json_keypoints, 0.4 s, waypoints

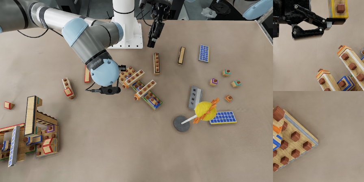R 405 -74 163, -64 -8 -77, 3 -100 8, 64. L 356 123 261, 67 -28 -68, -72 -5 -69, 43. Camera 800 5 697, -43 7 -90, 6 100 5
{"right": {"points": [482.0, -64.4, 254.6, 404.3, -32.0, 159.2, 406.4, -116.2, 166.3]}, "left": {"points": [274.8, 156.3, 343.6, 333.1, 121.5, 239.8, 378.3, 124.5, 283.1]}}

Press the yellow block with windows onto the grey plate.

{"right": {"points": [503.1, 44.0, 275.4, 420.4, 60.0, 187.2, 413.4, 17.6, 197.0]}, "left": {"points": [274.6, 155.9, 342.6, 332.8, 121.3, 238.7, 378.0, 124.2, 281.9]}}
